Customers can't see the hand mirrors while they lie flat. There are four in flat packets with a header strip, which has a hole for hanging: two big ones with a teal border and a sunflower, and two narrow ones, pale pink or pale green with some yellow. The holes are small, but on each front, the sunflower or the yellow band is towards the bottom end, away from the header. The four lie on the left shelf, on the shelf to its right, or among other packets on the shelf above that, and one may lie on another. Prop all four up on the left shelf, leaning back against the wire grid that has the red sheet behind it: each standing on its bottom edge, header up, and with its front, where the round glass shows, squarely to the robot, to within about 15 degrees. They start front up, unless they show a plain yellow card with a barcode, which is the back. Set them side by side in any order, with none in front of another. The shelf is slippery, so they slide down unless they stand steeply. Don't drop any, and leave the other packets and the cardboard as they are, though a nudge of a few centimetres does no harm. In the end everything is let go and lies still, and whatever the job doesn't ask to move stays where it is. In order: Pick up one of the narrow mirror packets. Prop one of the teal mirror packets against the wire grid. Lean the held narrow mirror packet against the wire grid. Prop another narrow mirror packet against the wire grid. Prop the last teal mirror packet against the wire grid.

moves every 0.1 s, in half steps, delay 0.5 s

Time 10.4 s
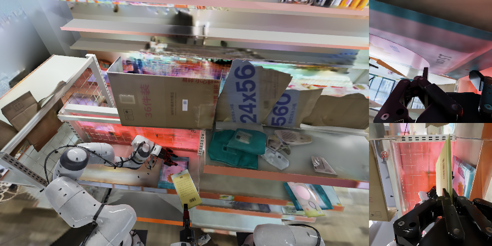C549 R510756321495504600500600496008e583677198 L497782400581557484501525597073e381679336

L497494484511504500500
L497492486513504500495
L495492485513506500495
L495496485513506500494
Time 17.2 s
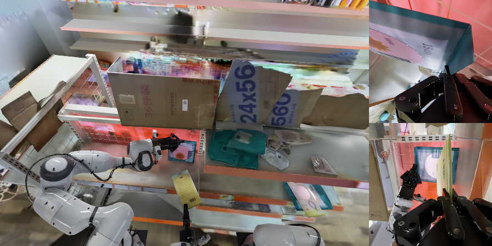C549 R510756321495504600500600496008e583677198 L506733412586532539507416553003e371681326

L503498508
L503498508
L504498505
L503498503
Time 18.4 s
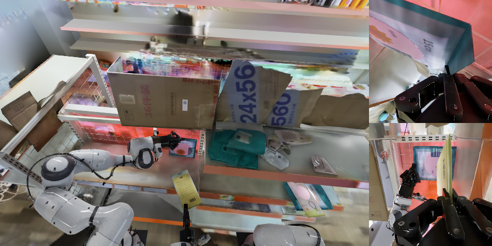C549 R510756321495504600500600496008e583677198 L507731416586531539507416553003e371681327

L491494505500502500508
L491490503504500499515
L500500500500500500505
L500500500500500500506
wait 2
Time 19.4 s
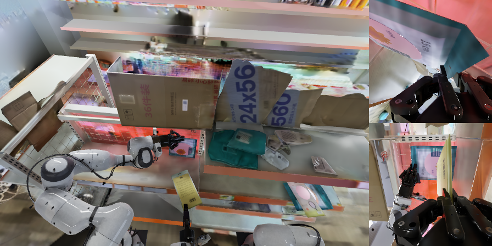C549 R510756321495504600500600496008e583677198 L507730416587531539506415552018e371683327

L504496494515486488508
L507492495512494492508
L499486503511498494511
L494484502513496493500
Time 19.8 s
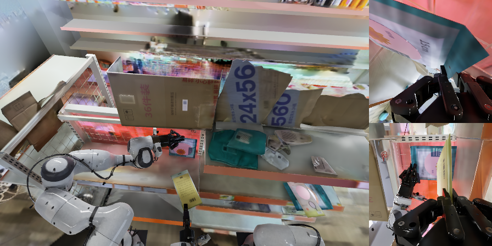C549 R510756321495504600500600496008e583677198 L506730417586529541505414551018e371684328

L499486490511498494506
L497490484509502495500
L489494468508508497500e469542466
L482496460508512499500
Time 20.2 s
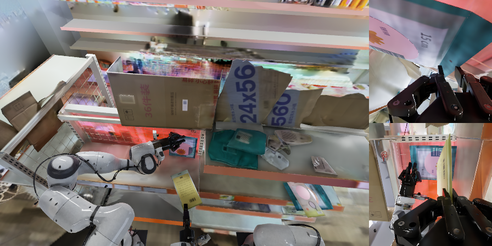C549 R510756321495504600500600496008e583677198 L507729416585519549496410543027e372688330

L481498458506512500500
L484498467504508501500
L491500475504506501500
L495498479504506499500
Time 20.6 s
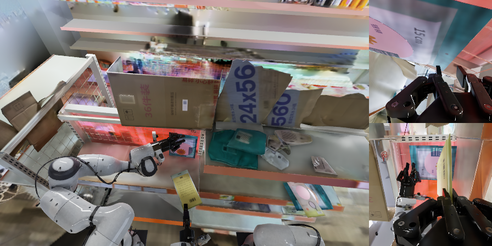C549 R510756321495504600500600496008e583677198 L508727414586513550493407537032e370692329

L491500482502506499500
L490500484
L493500486503504501500
L495500485503506501500
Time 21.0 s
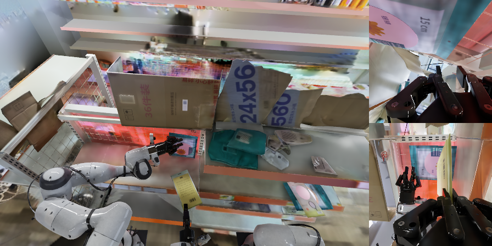C549 R510756321495504600500600496008e583677198 L505726406589511544495406533032e364700320

L492502488
L491500493
L498498494
hold
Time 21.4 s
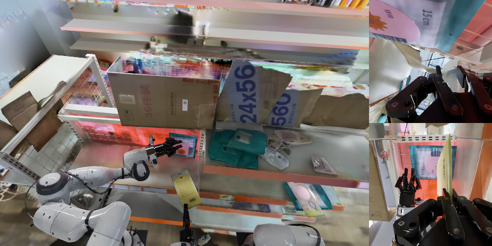C549 R510756321495504600500600496008e583677198 L504726402591510541496405532032e361704315

hold
hold
hold
hold
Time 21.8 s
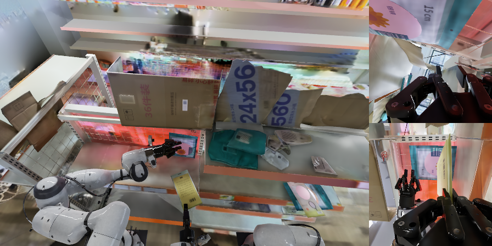C549 R510756321495504600500600496008e583677198 L503726400592510539497405531032e360706312

hold
R500498506499502504492 L499502492501504504500
R503494514497504510492 L498504484500508506500
R504488535494508519492 L492506460499518515500
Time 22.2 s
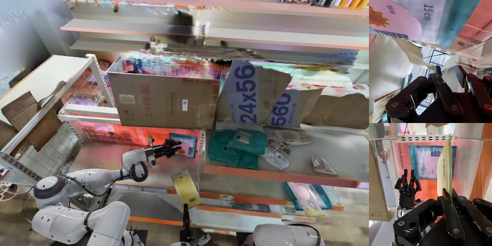C549 R510756321495504600500600496008e583677198 L503726400591510539497405531032e360706313

R505486549491510529492 L486508441499524522500
R504480564489512536492 L479512423501530527500
R503478569489514540492 L479514418502532529500
R501472570487512541492 L479510418500536525506
R499470568489512540492 L473504425500534523506
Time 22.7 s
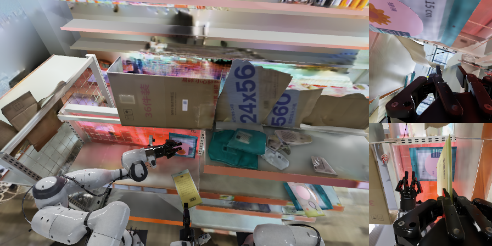C549 R510755323497505600494600495008e582677198 L503727398593513535502405531032e359704311

R492460562491508539492 L465500432498534518514e488472449
R487456558492506537492 L460496434498532513509e491472452
R484458546492504531492 L462494448499528509512
R488464538494504525492 L466492459499522504505
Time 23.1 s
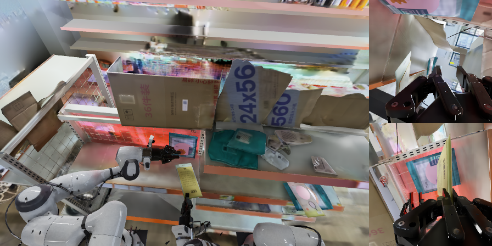C549 R511750336505513599467594489008e576676201 L500730383594531515527408527033e354699300

R491478522495502517492e489502506 L481494475498516501506
R494486513497500510492 L488496483500510500500e499484492
R498494507 L495496493e501476497
L496498495
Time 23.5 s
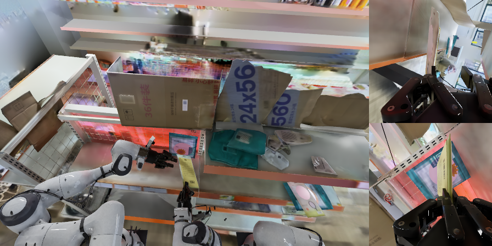C549 R510742348506522597442580486008e570675204 L494730369590544493544412519048e352694291

L499498498
hold
hold
hold
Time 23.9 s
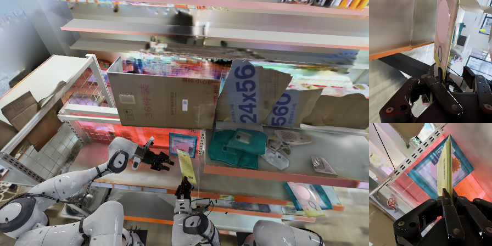C549 R508737353505525597433573484008e568674206 L490730364587546484548414515053e352693288

hold
hold
hold
hold
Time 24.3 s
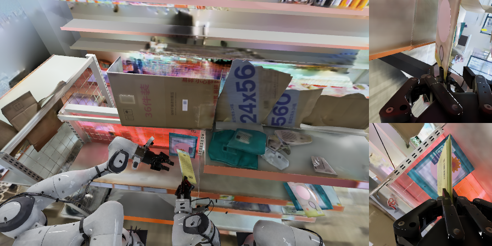C549 R508737353505525597433573484008e568674206 L490730364587546484548414515053e352691288

hold
L525504500496502514493
L551508499494506530493
L566512502497506533488
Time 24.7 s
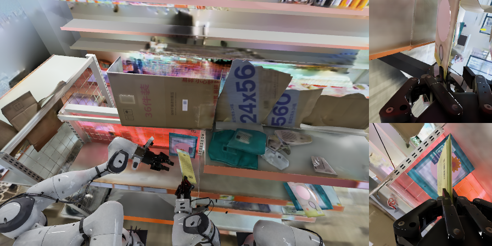C549 R508737353505525597433573484008e568674206 L490730364588545484547413515053e352690289

L560512508499504526492
L525514504497500510494
L508518497499500504495
L514520497501500502495
L525518493501500504495
L523516500501500504495
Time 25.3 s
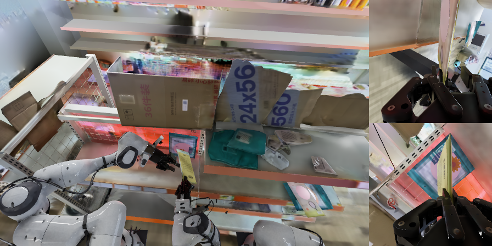C549 R508737353505525597433573484008e568674206 L499731363578559479562423515044e357680300

L513514502501500504495
L509512501501498502495
L513512500
L514512497
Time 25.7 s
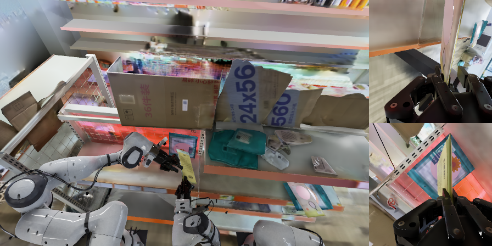C549 R508737353505525597433573484008e568674206 L503734362576561478565425516036e360676305

L513510500
L507506502501500502485
L503504503501500502485
L503506503501500502471
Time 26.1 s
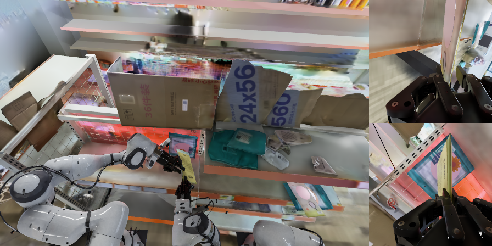C549 R508737353505525597433573484008e568674206 L506737362575562478565426516031e361675309

L504506501501500502482
L503504501501500502484
L501502504501500502491
L501502504501500502491
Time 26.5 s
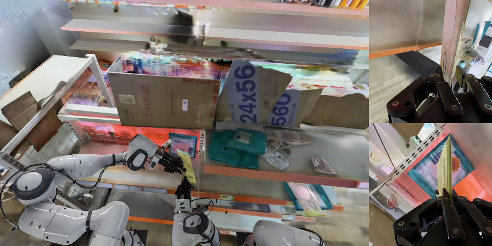C549 R508737353505525597433573484008e568674206 L508738361575562478566426516018e363675311

L501502504501500502492
hold
hold
hold
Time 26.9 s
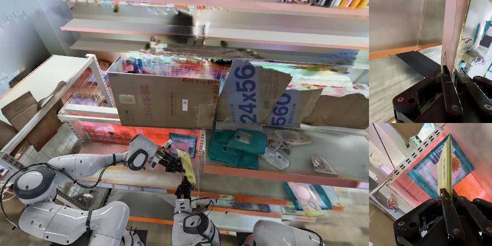C549 R508737353505525597433573484008e568674206 L508738361575562478566426516009e363674311

hold
hold
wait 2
R497500497
R497500497500500500516
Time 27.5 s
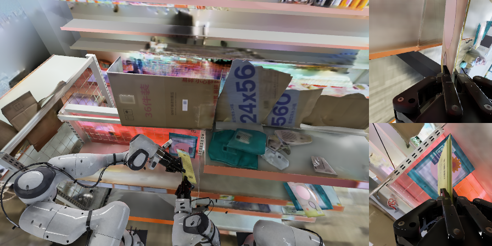C549 R508737353505525597433573484008e568674206 L508739361575563478566427516008e363674312

R499498496500500500516
R498496488500500500534
R507498483500502500525 L503496497
R505496456500500500516 L502496495
R504488433500502500507 L499496496
R520482425494508502500 L479500501506498504492
R534480435491514505500 L460504506510496509492
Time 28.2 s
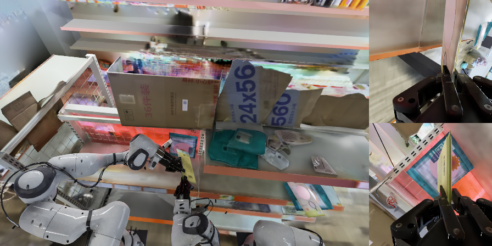C549 R507736352504524597433573485027e570673205 L508739362574564478567427515008e363674312

R566476460482526510500 L414514514520494520492
R591472470478534514500 L385520517526494527492
R610470474472540516500 L369522521530492532492
R614468474470542517500 L373520518530490530492
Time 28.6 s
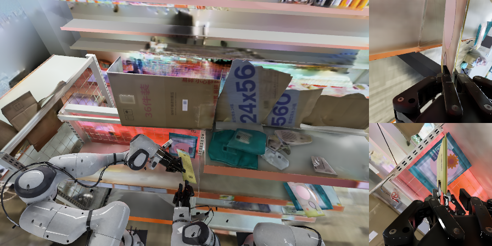C549 R507734342504524597433572485043e577670203 L508739362574563479567427515008e363673310

R614466474472542516500 L380520519530490530492
R610466476472542516500e574480510 L380520521530492530492
R610468476473542518500e568498501 L381522523530490530492e518472407
R610466476473542518500 L382520525528486530492e524472417
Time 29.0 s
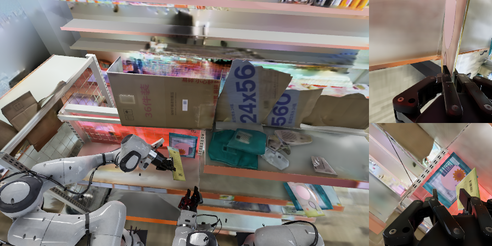C549 R521728333521537591424564491043e592656205 L490742366565576492576436508008e361665296

R610464476473542518500 L385520528525482529492
R610466476473542518500 L386518532525482529492
R609464478473542518500 L392518536523480530492
R609466478474542518500 L394518536523478530492
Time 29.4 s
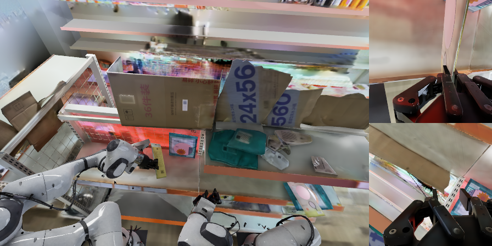C549 R544721328540557571415553505043e608647210 L464746370547587514588453501008e363655274

R608464476475544519500 L395518539521474529492
R609462478474544518500 L396516543520472527492
R610464480475540519500 L400516546518472527492
R606468482477540519500 L405514549518470527492
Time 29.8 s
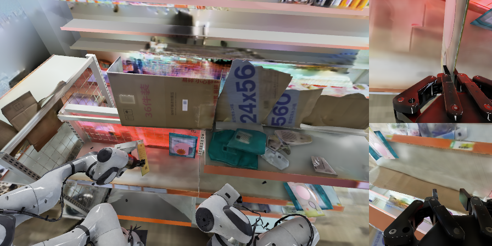C549 R567713322549575544413544523043e618650209 L439750377525591535596472506008e371647262

R606480482480536522500e454508491 L403516549518466527492
R607486483485532522500e451506494 L401514550518466527492
R605498486490526525500 L401516550519466525492
R605508484493522528500 L402516552519466525492
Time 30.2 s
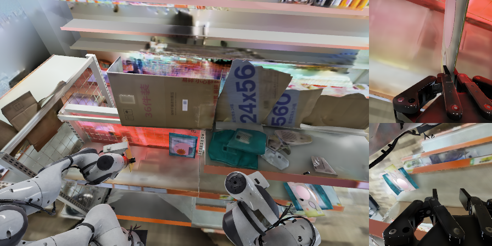C549 R592705316545589509418537544043e616654206 L415753386495586551597492524008e380637266

R601522485498518530500 L402516552518466527492e489516576
R601528485501516532500 L402516552518466527492e490520584
R598540489508510533500 L402516554518466527492
R598548491510506535500 L399516551518466527492
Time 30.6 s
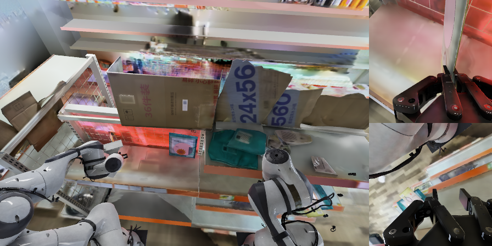C549 R614702312528595488425530558043e609655204 L393756395465575556588505548008e378638276

R597562493515502537500 L401518550518466526492
R595568494518500538500 L403518549518466526492
R595576494525498540500 L419514541514472521492
R595580494527498541500 L434510536510478518492
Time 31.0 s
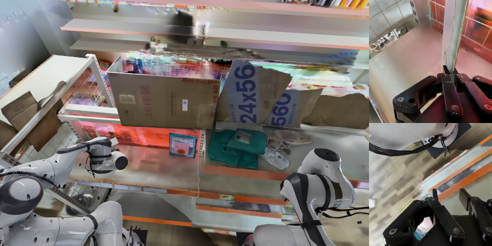C549 R633707309503599487426511566043e606655204 L373759405438559552570513570008e375643290

R595584494527498541500 L456504524507486513492
R596582496527496539500 L469502515505492509492
R597578499527496539500 L490502508
R597578497527496541500e639520533 L494496502
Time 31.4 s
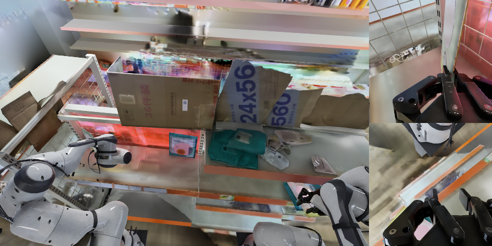C549 R649719308478598498426484566043e608655204 L355762413420543542551514585008e372652304

R596578496528496543500e644548534 L497496503
R597578493526494544500 L499496503
R595574494526494544500 L499496503
R595574492527496541500
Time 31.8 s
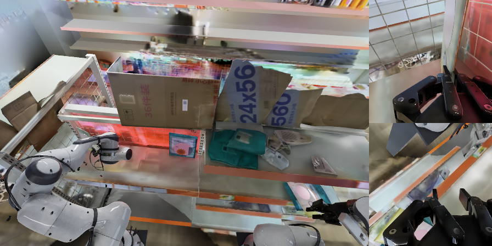C549 R667736306450585517435450557043e624654207 L347763417413535536542513590008e371659311

R592566489526498537500
R586556486523498534500
R569544492518496527500
R558536496514496522500
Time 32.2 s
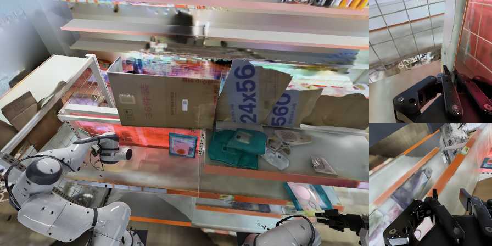C549 R685752306426560529453422541043e651665214 L347763417413534536542513590008e371659311

R538518495509500514500
R529508492505502509500
R513500493e507498513
R508496497e505488507
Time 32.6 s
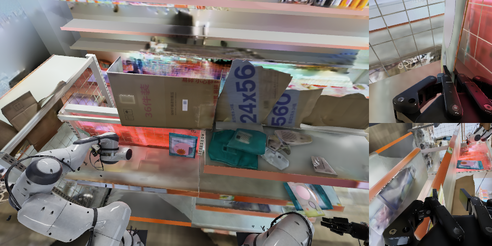C549 R701767304412532536476406524043e671690223 L347763417413534536542513590008e371659311

R504496501
R506496498
R503498497
R503498497
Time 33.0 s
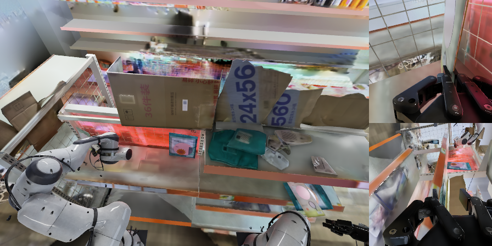C549 R708772304409521536485403518043e678701233 L347763417413534536542513590008e371659311

hold
hold
hold
hold
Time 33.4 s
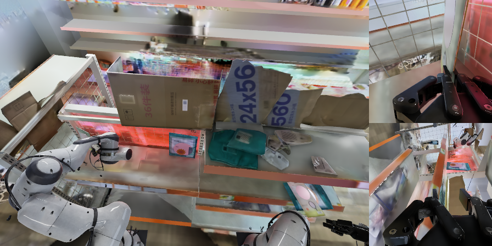C549 R708772304409521536485403518043e679700234 L347763417413534536542513590008e371659311

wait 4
R487502524501500504494 L502512525
R474506545503500508494 L505522551
R468508554503500509489 L508530563
R474510545503500508493 L506528553
R486504526e507486513 L500518530
R490502519e507478514 L498512518
